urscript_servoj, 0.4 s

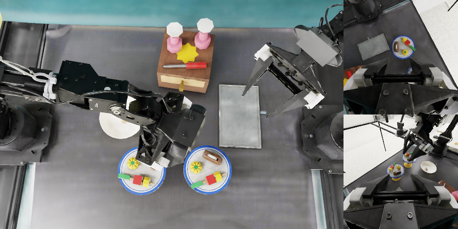R joints -41 -24 41 67 77 -104, 15 -171 267, -61 66 -43, 73 68 2, 60. L joints -4 4 6 -16 45 28, -68 -26 206, -22 -55 -80, -92 40 -3, 60. Camera -173 1 787, 29 1 -96, 3 -100 -1
servoj([-0.7123, -0.4265, 0.7208, 1.1693, 1.3413, -1.8140]) # right
rq_move(3) # right
servoj([-0.0627, 0.0765, 0.1134, -0.2717, 0.7822, 0.4966]) # left
rq_move(7) # left

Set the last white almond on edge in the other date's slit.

servoj([-0.6232, -0.5328, 0.7422, 1.0977, 1.3086, -1.7028]) # right
rq_move(2) # right
servoj([-0.0520, -0.1644, 0.2802, -0.2411, 0.8151, 0.4361]) # left
rq_move(3) # left
